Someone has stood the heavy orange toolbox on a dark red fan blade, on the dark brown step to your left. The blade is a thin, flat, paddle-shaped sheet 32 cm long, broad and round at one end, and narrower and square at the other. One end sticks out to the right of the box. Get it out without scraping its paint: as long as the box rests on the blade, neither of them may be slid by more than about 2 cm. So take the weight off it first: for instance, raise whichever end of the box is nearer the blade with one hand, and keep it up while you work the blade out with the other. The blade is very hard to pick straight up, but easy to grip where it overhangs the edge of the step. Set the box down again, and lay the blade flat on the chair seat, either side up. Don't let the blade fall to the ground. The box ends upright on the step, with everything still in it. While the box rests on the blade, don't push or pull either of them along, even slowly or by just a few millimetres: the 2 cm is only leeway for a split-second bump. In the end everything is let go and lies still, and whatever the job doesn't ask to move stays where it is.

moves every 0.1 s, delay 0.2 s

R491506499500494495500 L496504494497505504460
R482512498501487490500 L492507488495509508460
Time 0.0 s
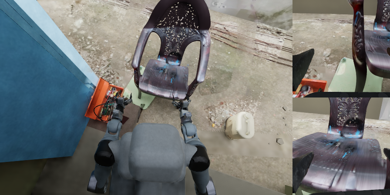C573 R565770343491527596600500509102e588744182 L456766348515526595599501484102e426744187

R478517497501485488500 L487508485494510510460
R478518497500485487500 L488509485494510509460
R477518496500485488500 L488509485494510509467
R477516496501485488500 L487510485494511510480e465475501
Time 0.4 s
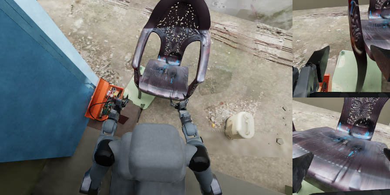C573 R557775342477528593594484528102e596742185 L453770342525536590595510469048e415738187

R476519495501485488500 L487510485494511510493e465474503
R476518494501484488500 L486511485494510510500
R475519493500484488500 L486513484493510509500
R475519494500485487500 L485513484493510509500
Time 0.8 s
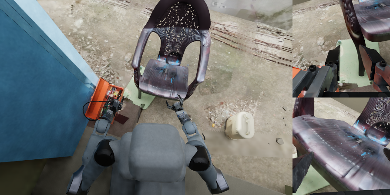C573 R549781340464532588584469545102e604740190 L449773337532546583588519455029e404730187

R474520493501485488500 L484513485494511510500
R474520492501485488500 L484514485494511510500
R474521491500485488500 L484515485493510510500
R473520491501485488500 L484515485493510510500
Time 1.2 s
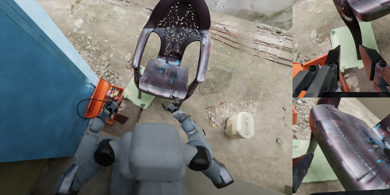C573 R539788338452539579565455561102e612740199 L444778331538557573576525440029e394720190

R472521490501485488500 L484515485494511509500
R472522489500485488500 L483515485494511509500
R472521489501485488500 L482516485494510510500
R472521489501485488500 L483516486494510510500
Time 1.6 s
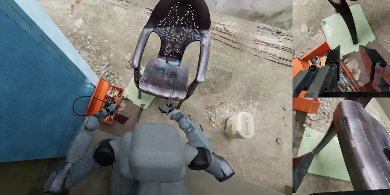C573 R526798333443549566538444574102e615741208 L438785324540570559560529425029e385711195

R483513493500491493500 L489510491496506505500
R483512494500491493500 L489510491496506505500
R477519490501488490500 L487514487495508508500
R480514493500491493500 L489510491496506506500
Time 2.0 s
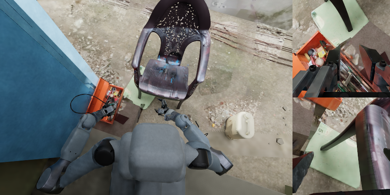C573 R518804330440557557517439578102e616744217 L433790320539578550548529417029e380705199

R481514492500491493500 L490510491496506505500
R477518490501488490500 L486514488495508507500
R480514491500491493500 L488511491496506506500
R480514491500491494500 L489511491496506506500
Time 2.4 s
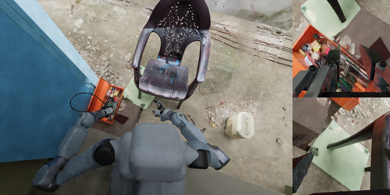C573 R509811326440564548496438578102e613748224 L428795316536584541536528411029e377701204

R478520489501489491500 L487514488495509507500
R479516490500491493500 L489512490496507505500
R479515490500491493500 L487512491496506506500
R477519489501488490500 L486515488495508507500
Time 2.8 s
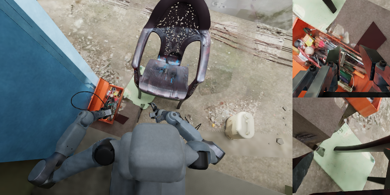C573 R501817322441570540480439577102e609751231 L424799312532589533525526407029e373697209

R478516489500490492500 L489513490496507505500
R479516489500491493500 L488514489496506506500
R477520488501489491500 L486516487495507507500
R478517488501490493500 L489514488495507505500
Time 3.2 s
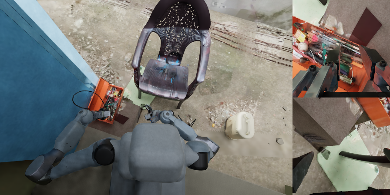C573 R493824319445577533462442572102e603755238 L419804309527593526513523403029e371694214

R478517488500490493500 L488514489495507506500
R478521486500489490500 L486516488495508507500
R477518488501490492500 L488515488495507506500
R478518487501490492500 L487515487495506506500
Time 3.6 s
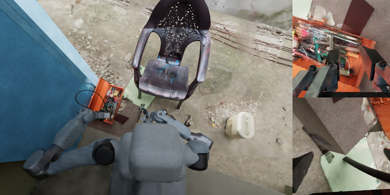C573 R483831314450583525445447565102e596759246 L414810305520596517500517402029e369690221

R478522486500489491500 L485516487495507506500
R477519486500490492500 L486515488495507506500
R479520487501491492500 L486516489496507506500
R478521486500490491500 L486516489496507506500
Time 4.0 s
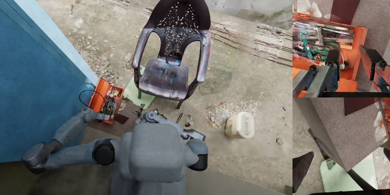C573 R474838309457588519431454555102e585762253 L409816301513599509489511401029e367687229

R478520486500490492500 L486516487495506506500
R488512493501494495500 L491509492497504504500
R492511493500496496500e488498514 L493508493498503503500
R491511494500495495500e486498516 L493508493498503503500
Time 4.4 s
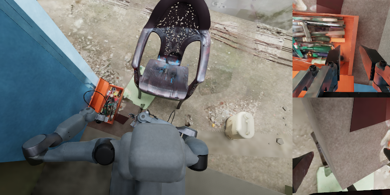C573 R465845304463592515420461546102e575763259 L404821297506600504480505402029e366683238

R489509495501495496500 L493508493497503503500
R492509495501496497500 L494507494498503502500
R495508495500497497500 L494506496498503502500
R495506497500497497500 L495505495498502502500
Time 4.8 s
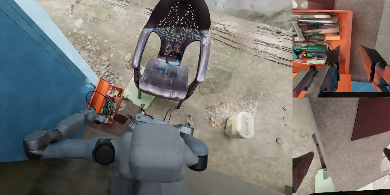C573 R461849302467593513416464541102e570762263 L402824296503600502476502403029e366681244

R495505498500498498500e492497510 L496504497
R496505497500498498500e493497511 L496504495499501502500
R496505498501497497500 L496504496
R496504498500498498500 L498503497499502501500
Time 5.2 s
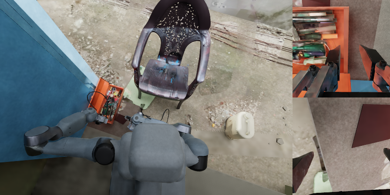C573 R459851300469594512414467538102e566762265 L400825295500600500474500404029e366680248

R498502499 L498502497
L499501498
hold
hold
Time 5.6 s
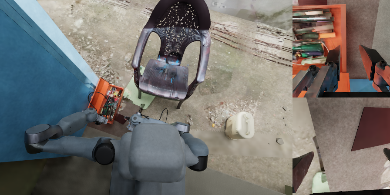C573 R458851300471595511413468537102e564762266 L400826294500600499472499404029e367679252

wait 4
R500506500500499500500 L494511503
R500511500 L487521506499499500500
R501514501500498500500 L480526506
R500514501 L479527506498500502500
R500514501500498500500 L487530503
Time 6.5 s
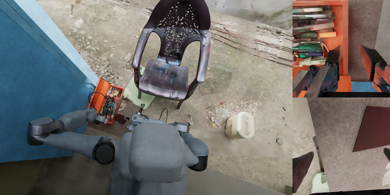C573 R458855300470595511412468535102e564762266 L396833296500600499473499404029e370679263

R500513501 L494531501
R501509501 L498522498
R500509501501499499500e498497507 L498517499
R499511500501498500500e496497507 L500517501e512509523
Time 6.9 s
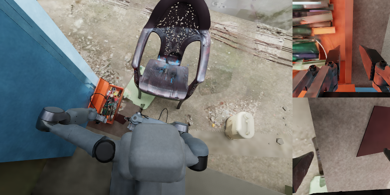C573 R458860300470595510411469534102e562762267 L393844297499600497473497404029e375683277

R500508501 L500511500e511505521
R502510501500499500500 L498507499
R500511501500498500500 L498507499
R501508501 L500505501
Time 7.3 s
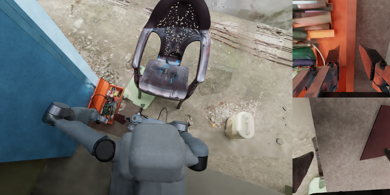C573 R458863300470595510411468532102e561761268 L394848297499600498473497404029e378685283

R500503501 L501502501500499500472e505500509
L501500502500499500472e505499508
L500499502500501500482
hold
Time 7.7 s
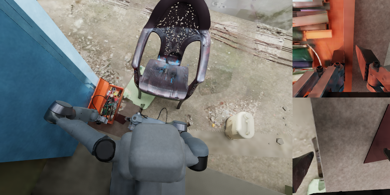C573 R458865300470595510410469530102e560761268 L394850297499600497473497404004e379686285

hold
hold
L500498503
L500497505
L500495505
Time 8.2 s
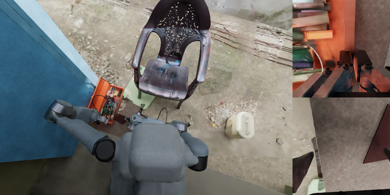C573 R458865300470595510410469530102e560761268 L393850297499600497473497404004e380686286

L500494505500500500497
L500494504499499500497e506493510
L501494504e507493512
L500494504499501501497
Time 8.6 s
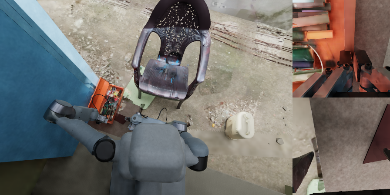C573 R458865300470595510410469530102e560761268 L393848297499600495474495404004e380685287

L501495504
Re501498505 L501497504
Re501498505 L501498503
L501499503
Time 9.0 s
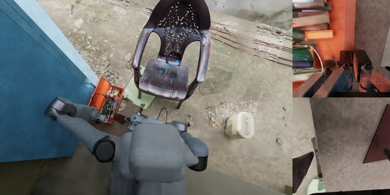C573 R457865300470595510410468530102e560761269 L393846298498600494473494404004e381683289

L501499503
L501499503
L501499503
L501499503
L501500503
L501500503
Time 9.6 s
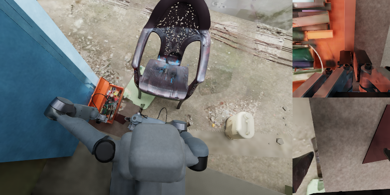C573 R458865300470595510410469530102e560761270 L393846298498600494473494404004e381683289

L501500502
R501506500 L501500502
R501512500 L501500502
R501515499 L501500502
R500514497
R507512495501500504500
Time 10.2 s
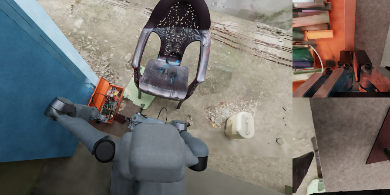C573 R458868301470595510410468530102e560761269 L393846298498600494473494404004e381683289

R500500500500500500500
R500500500500500500500
R500499501
R502501500
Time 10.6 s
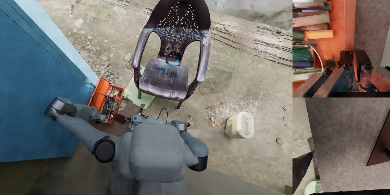C573 R457869302467594511411465530104e560761269 L393846298498600494473494404004e381683289

R500500498
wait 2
R500501498
R501503498499500500500
R503505497499500502500
R506507497500500504500
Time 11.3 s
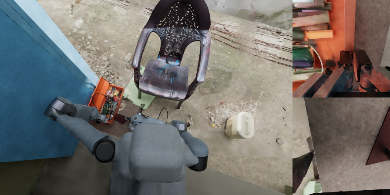C573 R457869302466593512411464530103e561761269 L393846298498600494473494404004e381683289

R514508495501500505500
R521508493502500505500
R526508491502500505500
R527508489501500505500
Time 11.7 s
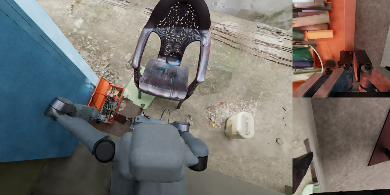C573 R459870302458590514415456529103e567761266 L393846298498600494473494404004e381683289

R527508489501500505500
R527508489502500505500
R519499491501499503500
R512491493
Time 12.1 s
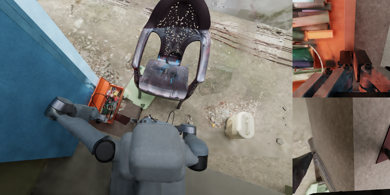C573 R468871299449585517420447527103e578761263 L393846298498600494473494404004e381683289

R496486496498500495500
R482483498497500492500
R468484501497500491500
R468491503497500490500
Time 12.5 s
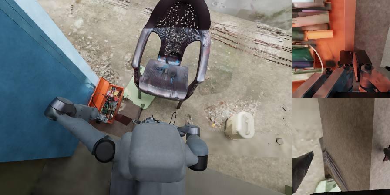C573 R470868296456589514416454529102e579760263 L393846298498600494473494404004e381683289

R473497503497500490500
R480501505498500491500
R489506505499500495500
R496508504
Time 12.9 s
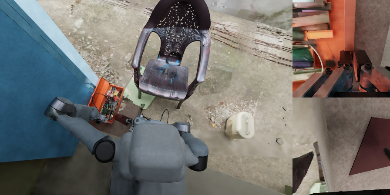C573 R458866296469594509410467530102e565761267 L393846298498600494473494404004e381683289

R502509502
R500507501
R500506499501500503500
R503508498502500505500
